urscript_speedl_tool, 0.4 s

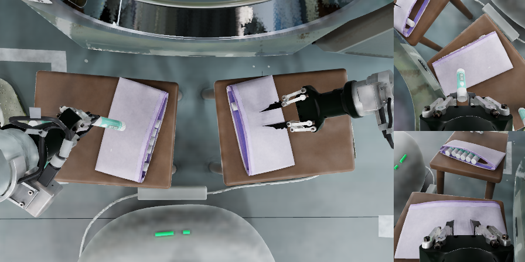R 195 668 8, -68 71 -18, -25 0 97, 30. L -153 575 1, 24 95 21, -61 32 -73, 18. Camera 956, 6 100 -3, 100 -6 0

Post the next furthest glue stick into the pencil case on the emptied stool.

speedl(in_tool([0.000, 0.000, 0.000, 0.00, 0.00, 0.00]), a=5) # right
rq_move(176) # right
speedl(in_tool([0.105, -0.045, 0.064, 0.13, 0.40, -0.56]), a=5) # left
rq_move(255) # left
